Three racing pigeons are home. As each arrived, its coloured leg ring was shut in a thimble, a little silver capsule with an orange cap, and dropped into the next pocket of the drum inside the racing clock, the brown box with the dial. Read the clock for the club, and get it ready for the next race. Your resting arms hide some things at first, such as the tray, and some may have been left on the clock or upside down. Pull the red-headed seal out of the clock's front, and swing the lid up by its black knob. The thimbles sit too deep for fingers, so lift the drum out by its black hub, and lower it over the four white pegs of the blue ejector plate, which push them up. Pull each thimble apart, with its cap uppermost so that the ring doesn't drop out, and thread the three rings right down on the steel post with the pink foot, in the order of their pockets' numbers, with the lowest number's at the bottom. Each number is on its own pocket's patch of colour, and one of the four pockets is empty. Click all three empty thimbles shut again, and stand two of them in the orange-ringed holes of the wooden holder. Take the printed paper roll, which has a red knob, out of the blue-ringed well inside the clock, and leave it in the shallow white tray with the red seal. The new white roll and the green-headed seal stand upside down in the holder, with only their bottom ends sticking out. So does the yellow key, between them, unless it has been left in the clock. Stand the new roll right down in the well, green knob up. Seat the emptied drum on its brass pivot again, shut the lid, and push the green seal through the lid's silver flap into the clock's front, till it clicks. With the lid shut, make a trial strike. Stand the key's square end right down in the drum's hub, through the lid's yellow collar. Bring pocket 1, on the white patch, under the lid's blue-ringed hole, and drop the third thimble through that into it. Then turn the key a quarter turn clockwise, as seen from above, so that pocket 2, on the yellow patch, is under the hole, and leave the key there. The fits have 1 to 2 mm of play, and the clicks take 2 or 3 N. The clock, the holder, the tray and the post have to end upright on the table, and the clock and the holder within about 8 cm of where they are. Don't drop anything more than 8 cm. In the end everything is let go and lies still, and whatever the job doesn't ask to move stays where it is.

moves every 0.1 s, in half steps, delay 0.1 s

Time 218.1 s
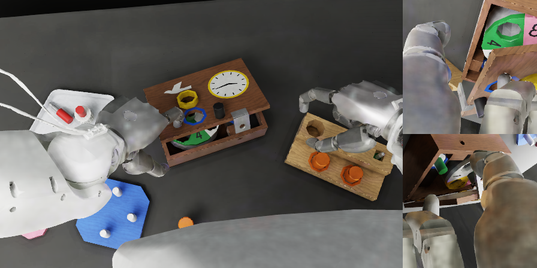C574 R548690309451587494512500401048e624595255 L486693298518598496523500597066e423583255

L503528486499504501500
L503530489
L504536487501504501500
L503532492
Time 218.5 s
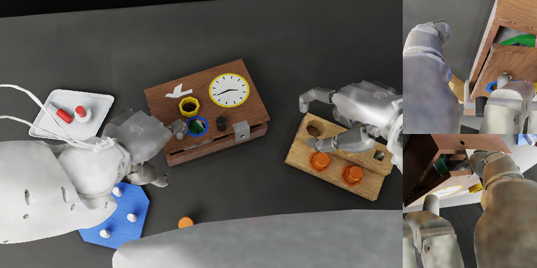C574 R548690309451587494512500401048e624595255 L487700296517598496526500597066e425587257

L503524494
L501516496
L500512497500502503500
L500508500
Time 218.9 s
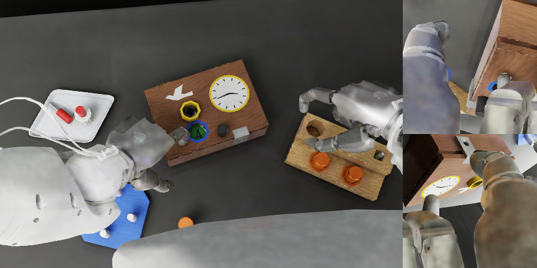C574 R548690309451587494512500401048e624595255 L487703295516599495527500596066e427590258

L501506499
hold
hold
hold
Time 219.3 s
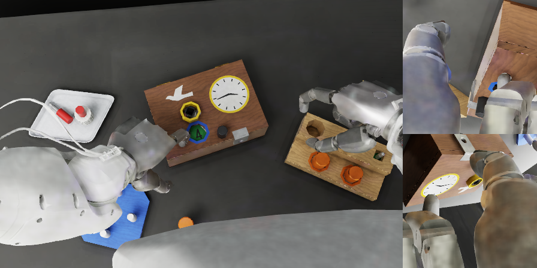C574 R549690309451587494511500401048e625595254 L487704295516599495527500596066e427589258

hold
R524504496500502500496 L500488500
R547508491 L500474500
R577514484500506500489 L497462503
R599516478500508500491 L497454503
R608518476500508500488 L497452503
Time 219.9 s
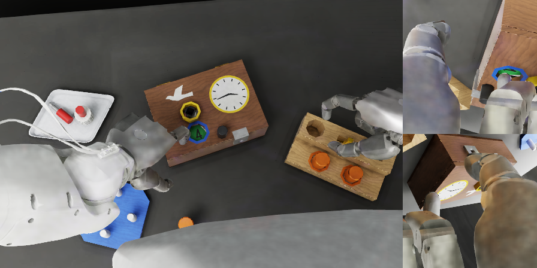C574 R564693306450587495508499400036e629594249 L487696295516599495527500596066e425585257

R608518476500508500491 L497454503
R579522481500506500495 L499474501
R550524488 L499494501
R531530492500504500500
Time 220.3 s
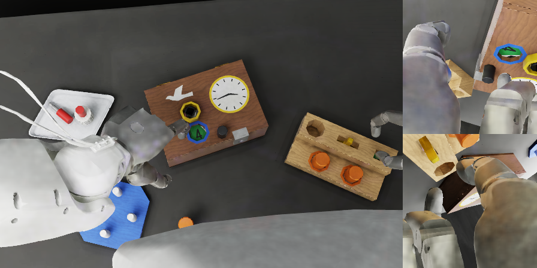C574 R581697302450587498504500400025e633595242 L487691295516599496527500596066e423580255

R524538493
R510522496
R501506499
hold
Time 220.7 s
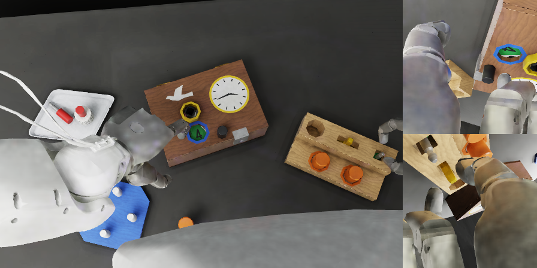C574 R584702301450587498503500400025e632597243 L487691295516599496527500596066e423580255

hold
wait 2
R500516500
R500532500
R497534497
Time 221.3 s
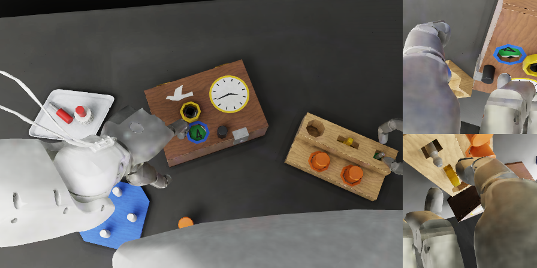C574 R585706302450587499502500400025e630599245 L487691295516599495527500596066e423580255

R497534497
R499520499
R499504499
R500500500500500500476
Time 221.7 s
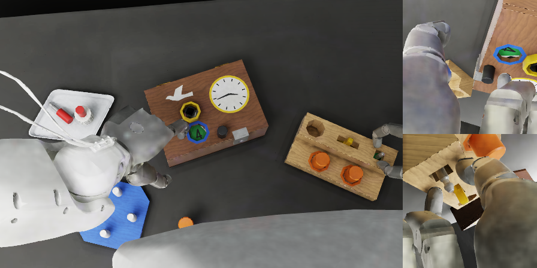C574 R584710301450587499503500400025e629602247 L487691295516599495527500596066e423580255

R500500500500500500476
hold
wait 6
R500480500 L509486492501514504500
R500460500 L517474483504528510500
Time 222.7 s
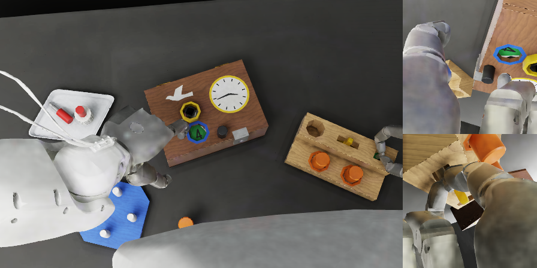C574 R584708301450586498503500400006e630600246 L488690294514599495531500595066e424578255

R503452503 L527462479510540516494
R501450501 L533454473511550520494
R501452501 L534450472510554521492
R504456501 L536450471510554521495
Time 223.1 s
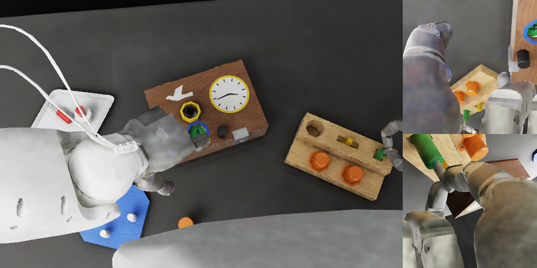C574 R584696301450586498503500400006e634594240 L495679288497600500566502575058e431566256

R493464499496498501497 L536450471510554521494
R480468497491498506497 L534450472510554521495
R438460488472490517497 L533450471510554521493
R398454479452484525497 L534452469510554521495
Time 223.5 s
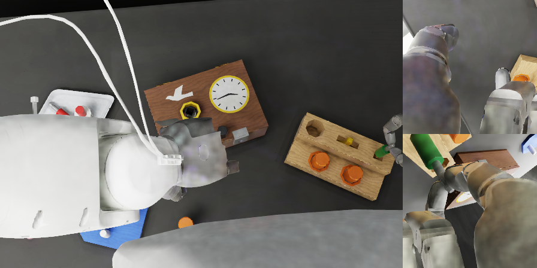C574 R577689299445582486507488401006e634592240 L502669282485598509588509547049e440554256

R386450478449482528497 L536452471510552521494
R387452476447482529497 L533450471510552521500
R387452476447482529497 L533452471511554523493
R386452475450480529497 L534452469511554523495
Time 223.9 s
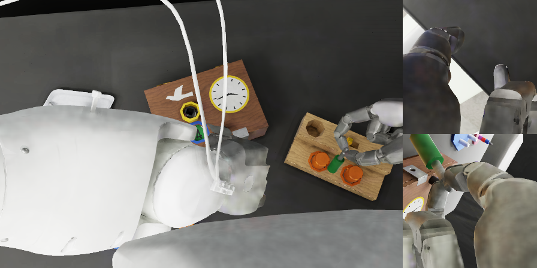C574 R549677294433550446529450418006e626593252 L510657274475593527597524505037e450544252

R386454475449480528497 L529464475510550518495e516484490
R384456473449480528497 L521476482508544517500e500502503
R386456472449482528497e436546549 L507506499503522509500
R389456472449482528497e433554540 L493532513
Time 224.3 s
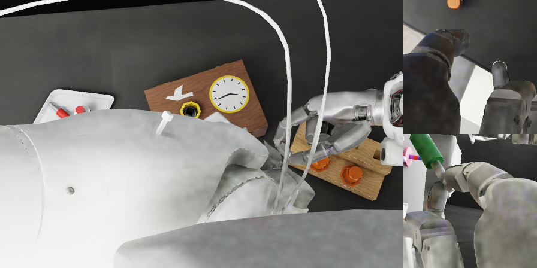C574 R527668290434515426548433444005e615598263 L513654272474589537593534484033e453542252

R411466475457484522497 L496522507e484528518
R425472481467488518497 L500506500e479522513
R459486490483494508497
R490498496e496514499
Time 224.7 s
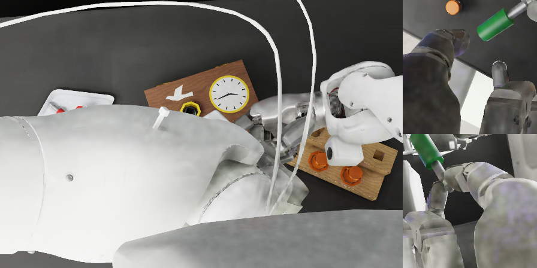C574 R512662286441488420561429465005e605605268 L513657273474589537593533483033e452545254

Re503510494
R503504497
hold
hold
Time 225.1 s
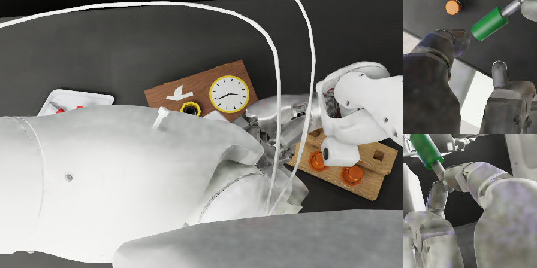C574 R512662286441488420561429465005e605606268 L513657273474589537593533483033e452546254

hold
L496512507504504499500
L490524513507508499500
L493524510506508500500
L497518508
L496520510e491522511
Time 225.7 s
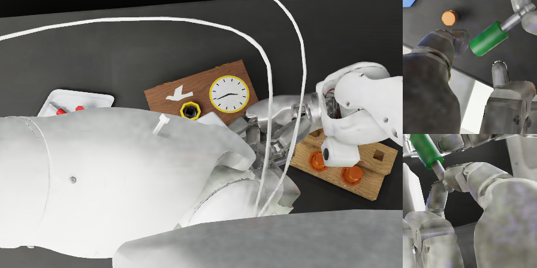C574 R512662286441488420561429465005e605606268 L511662275476588542592534480033e452548256

L494524511e491526514
L496514504
hold
L501500501500500500468
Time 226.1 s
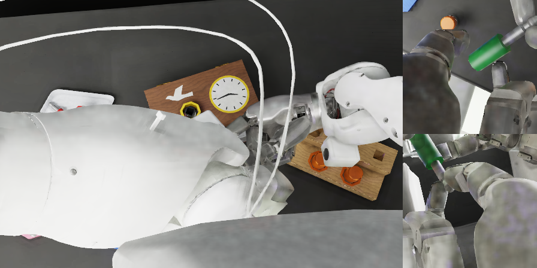C574 R512662286441488420561429465005e605606268 L510665276476588542592534480033e451551257

L501500501501500499468
L500500500501500499489
L501500501500500500489
L501500501500500500489
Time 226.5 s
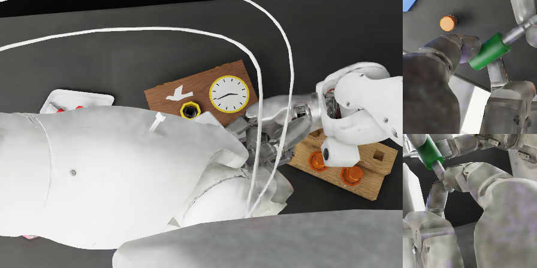C574 R512662286441488420561429465005e605606268 L510665276477588542592534480013e451551258

hold
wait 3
R500500500500500500523
R500500500500500500523
R500498500499500501514
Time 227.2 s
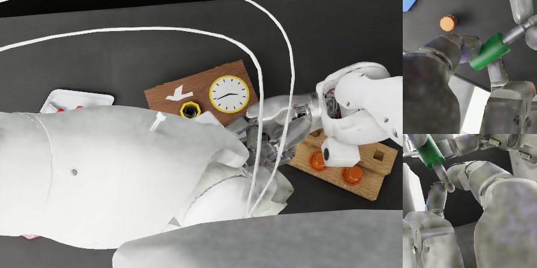C574 R513662286441488420561429466023e605607268 L510665276477588542592534480013e451551258

hold
hold
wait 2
R513502519
R525506537
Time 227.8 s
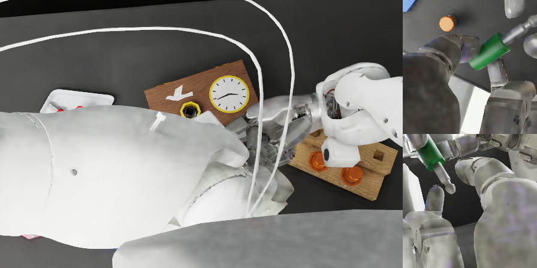C574 R515662289441487421561429466023e605606268 L510665276477588542592534480013e451551258

R538518536514502494505
R546528530527506488505
R551538518538512482510e553494468 L510506510494490494490
R549546502548514478509e567490454 L520514520490480487490
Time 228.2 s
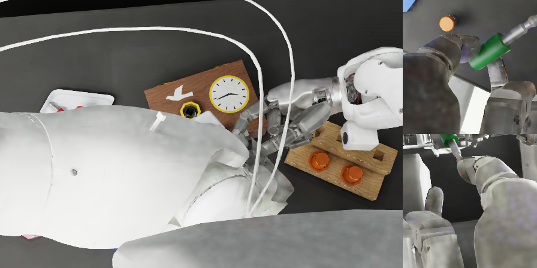C574 R524669293436513424552434446033e611605264 L512666278477589539594530484013e450554259

R554550501550514474512 L532526530483466477490
R552546502550514474509 L543532541478454471490
R551546501551516475512 L545548543476450470490
R551546501551514475509 L545562543476450470490
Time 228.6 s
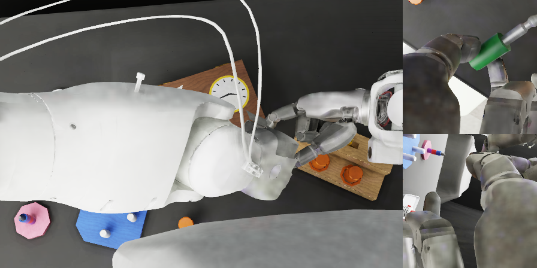C574 R535680293436552444533452418048e622601255 L521674288488598517598509515013e449569264

R551546501551514475511 L534592531480462477490
R550546499551514475509 L522618520487474484490e513618516
R548546498550514476511 L515612507490484490490
R548544498548514478508 L508600500494492494490
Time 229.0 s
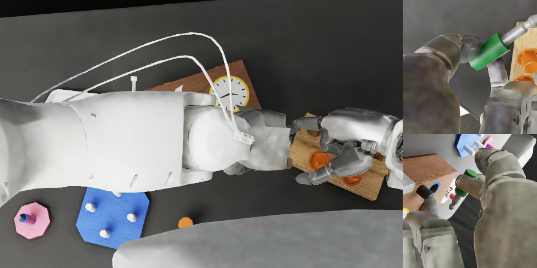C574 R544689293443577473519480404060e629600248 L525694292496600508595501531013e450587267

R540536498538512482509 L504576501
R530528499530508485506 L501558501
R516516499516504493500 L500556506e507556490
R503504497 L499560507e509562486
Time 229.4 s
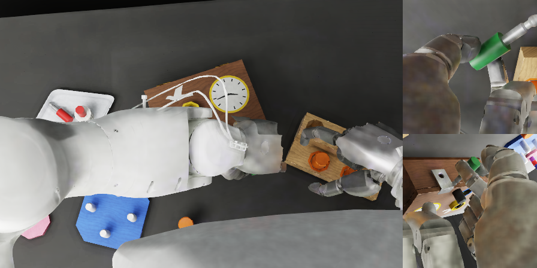C574 R551695292450587495511500401067e631600245 L525711294497600507595500532013e454601266

L496536501
L501508496
hold
hold
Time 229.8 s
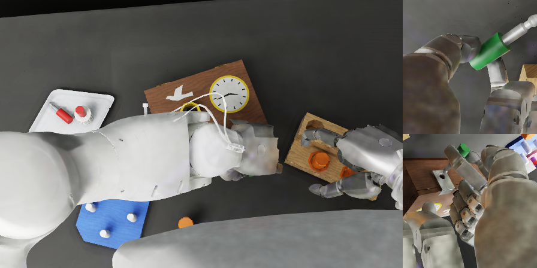C574 R550695292450587495511500401067e630600245 L525713294497600507595501533013e455606265

R494494511503494494500 L500500503501498499490
R490488521506486489500 L499500507503496500490
R486488531506486489500 L496500510
R484492535504488490500 L496500510
R465496568509478483500 L497500508e489512494
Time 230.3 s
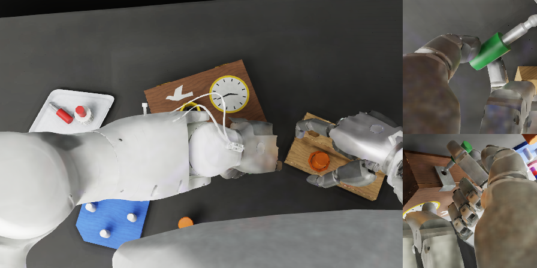C574 R548694298458591493521502402067e626600250 L525713296497600508594500534013e454606264

R449498600512470477500 L499500504e487514493
R438496608513468476500 L494502503
R439498607513468476500 L496500504
R438496608513468476500 L497502506
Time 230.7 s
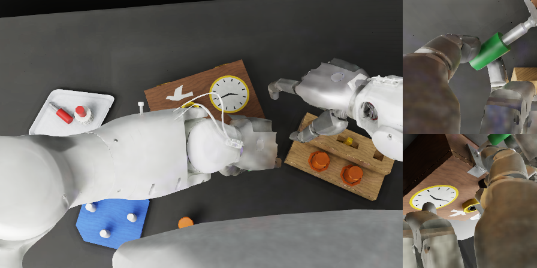C574 R536694324480598495546505411067e609601266 L524713297497600508594500534013e453607264

R438496608513468476500 L499502504
R448502581509474480500 L499500504
R460510556507480485500 L499500507
R474528537507484487500 L499500507e492512494
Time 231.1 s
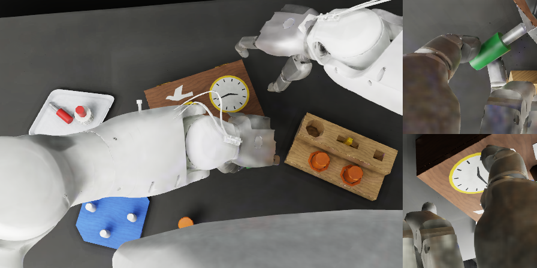C574 R527695341495600500561503421067e591604275 L524713298497600508594500534013e453608264

R481540521506484489500 L497500508e492514494
R490544507501490493500 L496502504
R493544499
R499544496
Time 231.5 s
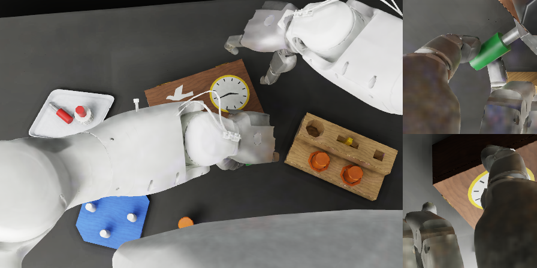C574 R526704344499600502565502424067e581609276 L524713299497600508594500534013e452609263

R497544494
R497526494
R496506496
hold
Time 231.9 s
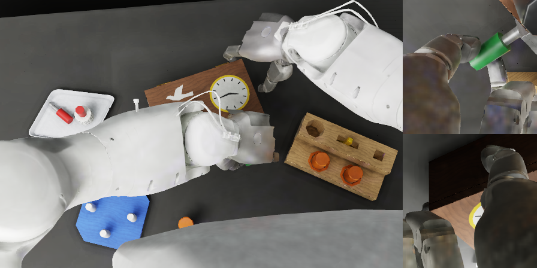C574 R526709343499600501566502425067e578614274 L524713299497600508594500534013e452609263

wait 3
R501500496
R501500493
R506500494 L497500506
R504500493 L497500511
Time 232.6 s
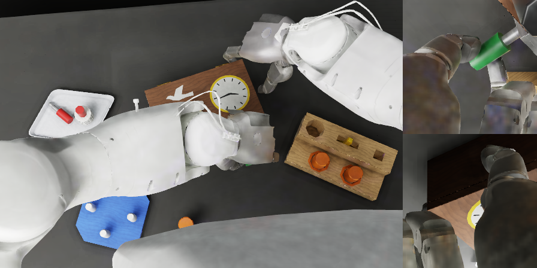C574 R526709342498600502565502424068e579613275 L523713300497600508594500534013e452609263

R503500494 L497500511
L497500511
L497500511
L497500508e494512494
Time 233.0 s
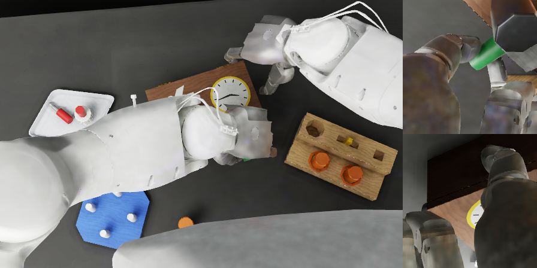C574 R526709341498600502565502424068e580613275 L522713302497600508594500534013e453610263

L499500507e494512494
L497502508
L499500507
L497500506
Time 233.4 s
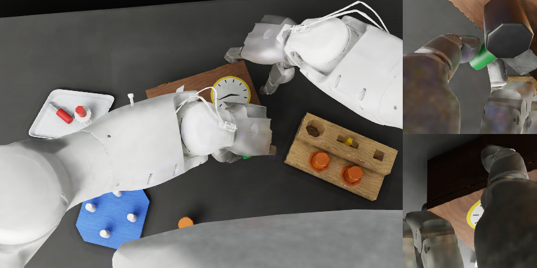C574 R526709342499600502565502424068e580613275 L523713302498600507594500533013e452611262

L497500506
L497500506
L497500506
L497500506
L497500506
L497500506
L497500506
L497500506
L497500506
L497500506
L497500506
L497500506501498501521
L497500506501498501521
L497500506501498501515
hold
